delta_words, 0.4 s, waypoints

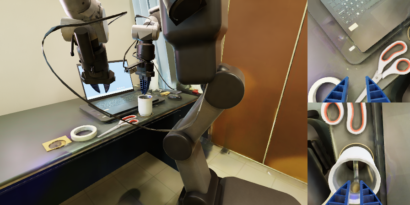R -49 249 840, -7 100 -6, -63 0 78, 12. L -218 199 683, -8 82 57, 99 -1 15, 22. Camera 378, 0 35 94, 100 0 0

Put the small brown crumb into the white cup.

R down 30 tipaway 0 close 6 L tipaway 0 close 1
